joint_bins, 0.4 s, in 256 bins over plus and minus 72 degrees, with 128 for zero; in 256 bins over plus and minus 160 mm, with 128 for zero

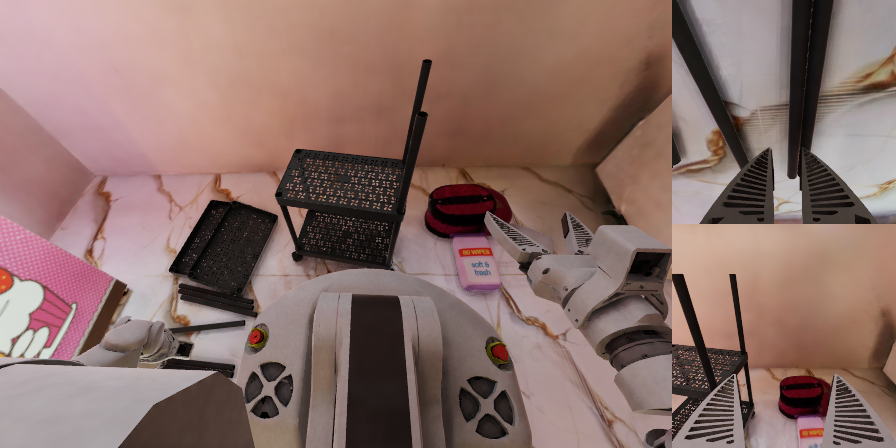R joints -127 3 9 -164 4 -17 6, 339 -263 539, 94 -1 -35, 0 -100 2, 119. L joints 74 56 26 -73 45 18 -38, 140 629 54, 1 39 -92, -100 2 0, 35. Base. Head 5 55. Camera 39 32 950, 56 9 -82, 7 -100 -6

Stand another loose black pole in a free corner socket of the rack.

128 128 128 128 128 128 128 252 126 125 130 133 129 127 130 76 128 128 128 128 128
